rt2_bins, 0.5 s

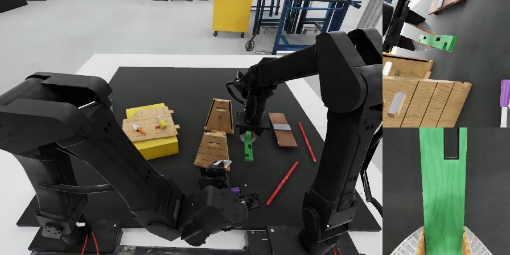R 319 -182 70, 6 -3 -100, -14 -99 2, 23. L 107 -94 122, 80 -52 -29, -49 -31 -81, 90. Camera -208 -4 563, 76 3 -65, 4 -100 0

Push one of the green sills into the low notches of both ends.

0 117 139 103 126 130 128 255 128 128 127 129 127 128 0
